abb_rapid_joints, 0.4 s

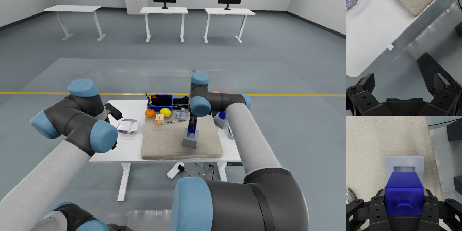R joints -185 -90 98 -99 -90 99, 501 -155 230, 0 0 -100, -97 24 0, 42. L joints -204 -115 109 -83 -89 18, 334 250 290, -1 3 -100, -67 -74 -1, 85. Camera -43 -38 850, 70 -1 -72, 0 -100 2
T_ROB_R: MoveAbsJ [-184.8,-89.6,98.4,-98.9,-89.9,99.0], vmax, fine, tool0;
T_ROB_R: g_MoveTo 41.7;
T_ROB_L: MoveAbsJ [-204.5,-115.0,109.0,-82.6,-88.9,17.6], vmax, fine, tool0;
T_ROB_L: g_MoveTo 84.9;

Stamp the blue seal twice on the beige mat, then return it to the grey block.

T_ROB_R: MoveAbsJ [-184.7,-89.0,101.9,-102.9,-89.9,99.0], vmax, fine, tool0;
T_ROB_R: g_MoveTo 1.6;
